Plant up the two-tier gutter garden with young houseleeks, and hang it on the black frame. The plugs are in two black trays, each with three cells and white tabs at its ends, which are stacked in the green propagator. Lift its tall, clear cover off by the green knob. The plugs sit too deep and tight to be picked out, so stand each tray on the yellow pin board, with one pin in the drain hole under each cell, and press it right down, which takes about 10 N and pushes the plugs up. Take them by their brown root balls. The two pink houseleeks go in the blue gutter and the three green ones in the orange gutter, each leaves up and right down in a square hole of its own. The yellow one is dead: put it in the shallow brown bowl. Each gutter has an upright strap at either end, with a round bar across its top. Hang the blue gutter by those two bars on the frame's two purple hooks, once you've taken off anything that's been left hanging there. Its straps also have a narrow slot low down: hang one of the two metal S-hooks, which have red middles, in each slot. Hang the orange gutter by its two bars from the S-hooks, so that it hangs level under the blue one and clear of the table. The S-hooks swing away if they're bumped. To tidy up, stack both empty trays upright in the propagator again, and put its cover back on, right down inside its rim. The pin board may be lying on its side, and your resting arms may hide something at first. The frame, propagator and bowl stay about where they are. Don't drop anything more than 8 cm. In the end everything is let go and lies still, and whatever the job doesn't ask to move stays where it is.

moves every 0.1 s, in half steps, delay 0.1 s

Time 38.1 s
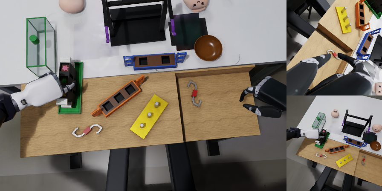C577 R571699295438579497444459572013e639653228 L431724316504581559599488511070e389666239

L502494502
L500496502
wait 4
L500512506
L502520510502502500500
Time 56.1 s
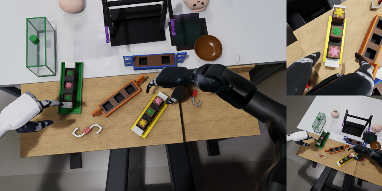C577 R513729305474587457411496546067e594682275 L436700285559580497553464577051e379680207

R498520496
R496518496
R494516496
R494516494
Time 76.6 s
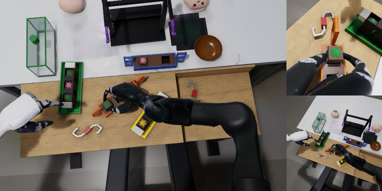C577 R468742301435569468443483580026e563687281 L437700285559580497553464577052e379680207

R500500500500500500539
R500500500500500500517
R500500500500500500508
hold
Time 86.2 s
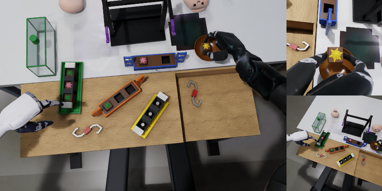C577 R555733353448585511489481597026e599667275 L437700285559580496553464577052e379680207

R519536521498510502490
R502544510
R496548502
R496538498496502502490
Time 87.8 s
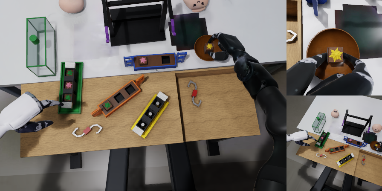C577 R560747359449585514496481598026e592682276 L437700285559580496553464577052e379680207

R504506496
R502506496
hold
hold
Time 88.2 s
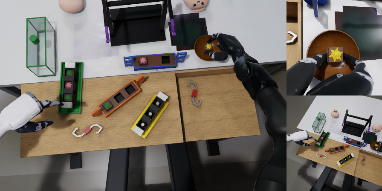C577 R560748358448584514496481598026e592683276 L437700285559580496553464577052e379680207

hold
hold
hold
R500500500500500500529 L530494501506504502524
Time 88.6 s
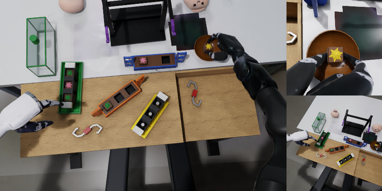C577 R560748358448584514496481598026e592683276 L437700285559580496553464577052e379680207

R500500500500500500529 L558490503512506505524
R500500500500500500519 L578482502516510503513
R500500500500500500505 L556484501510508500505
R506490500 L558484503512508501500e515538529
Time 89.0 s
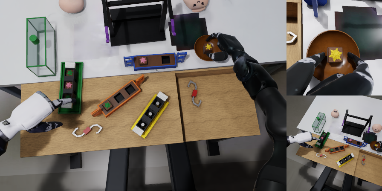C577 R560748358448584514496481598045e592683276 L446698285557582499557461573071e380683210

R510480498 L566484505516506505500e520544537
R514472499 L584484500516512503500
R512476503 L558490497510510500500
R516468501 L556494501518512503500
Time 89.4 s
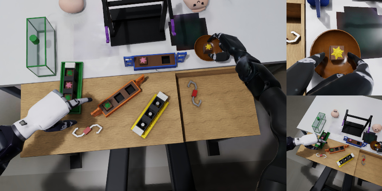C577 R561746357448584513496483598045e595680275 L457696286554584505561457567072e383689216

R516456493 L566504503526514507500
R516460497 L558500499518512503500
R531458485504500502500e547472478 L552502498520514503500
R542462464500500502500 L550512500528516507500
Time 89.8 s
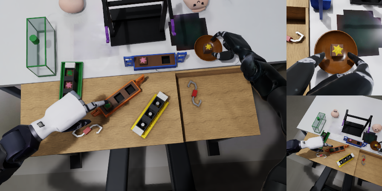C577 R562740355447584512495482598045e600675274 L466698287550586512568453556072e387694222

R544476468 L542508498518512503500
R554474467500502500500 L534510496514512501500
R550468456500500502500 L530514501520512505500
R551466448500498504500 L530518501520512505500
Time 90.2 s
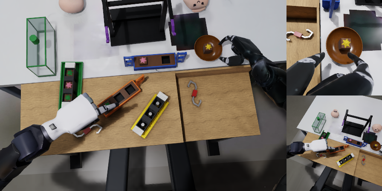C577 R568735348446583510494484599045e610670268 L473700287546586522575449543072e390699225

R560462451500500502500 L530520499520512505500
R560464451500502502500 L528520499520512505500e506502510
R556464451500500504500 L526522499520512505500e501492512
R556464449 L520520501522512507500
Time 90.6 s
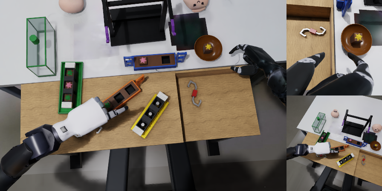C577 R577729338444582508493485599045e620663260 L479705287545584530580447529072e393702227

R559466447498500502500 L518516505522512507500
R557468447e547478438 L520518501520512507500e503494514
R556466449500500502500e545480436 L524520499520512505500e503490516
R559474441496502504500 L520518503522510507500
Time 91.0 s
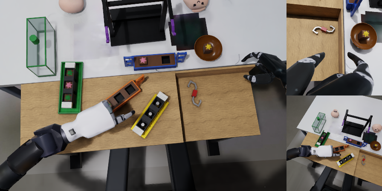C577 R584723329442581506491486599045e627658252 L482709287544582538584448515072e394702229

R561478439496502502500 L516516507522510507500
R557470445498500504500 L522518501520512507500e505492518
R557470445 L526522499520512507500e505488520
R557470447498502502500 L520516503522510507500
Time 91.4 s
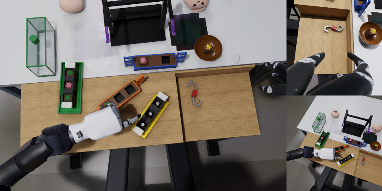C577 R594717317439579504489487599045e634653240 L486714286542577548588453499072e395702232

R538482466 L522516507526512507500
R521492487e511504477 L530526503530516509500e515498527
R504498496e507512488 L536534500530518509500e517494531
R502512492 L534526504531518512500
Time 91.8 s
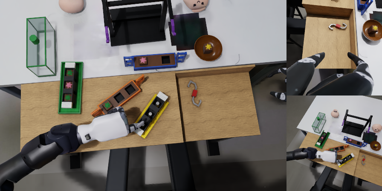C577 R599712313439579505490486598045e637651233 L491720287542570558590461482072e397702235

R505518488 L534522508532518510500
R500506496 L536524506532518510500
R498498502 L536530502530516509500e522492535
L536526500528516507500e520486537
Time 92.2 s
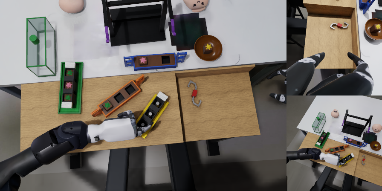C577 R600714311439579503490488599045e637652232 L496726288544559568590475464072e401703240

L522510505520512507500
L515506513510506502500
L514512511508504500500
L514518509
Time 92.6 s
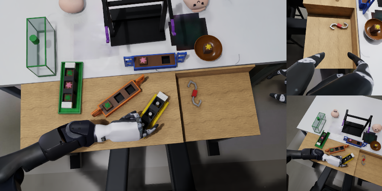C577 R600714311439579504490488599045e637652232 L500729288546553571588483455072e404702244

Re504512494 L512516505e511498515
Re504514494 L510516502502502500500e509494514
R504514492 L508512506
R502510492 L508506510504502500500
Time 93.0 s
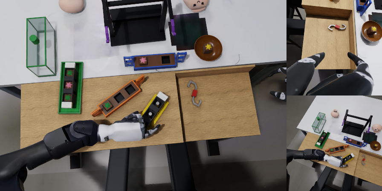C577 R600714312439579504490487599045e637653231 L502734289547552572588485454072e406702246

R498494504 L510510506504502500500
R498492504 L508506504
L504502500
L502500498
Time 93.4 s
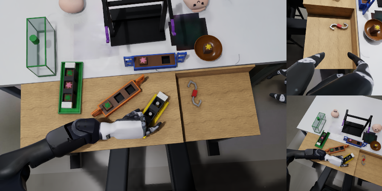C577 R600714311439579504490488599045e638653231 L503735291547550573587486454072e407703247

hold
hold
L506512504
L508520508
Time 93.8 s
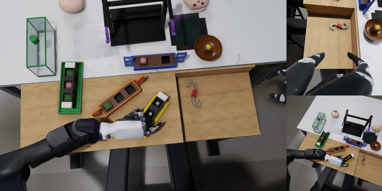C577 R600714311439579504490488599045e638653231 L503735291547550573587486453072e408703247

L508520506
L508516504
L508516504
L508516504
